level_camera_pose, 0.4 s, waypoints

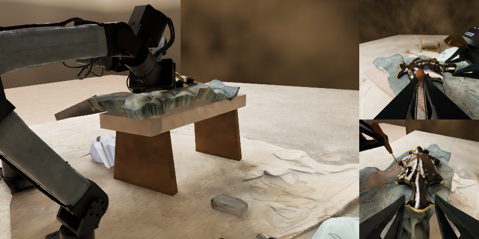R -48 109 776, 21 46 86, 98 -10 -18, 57. L -114 59 909, 98 13 -18, -18 1 -98, 13. Camera 415, 0 24 97, 100 0 0
R488527444521546586598490482057 L471515477598513482482501402013

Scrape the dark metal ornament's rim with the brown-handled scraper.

R487527444521547586598490482016 L475512473596511475474504403000
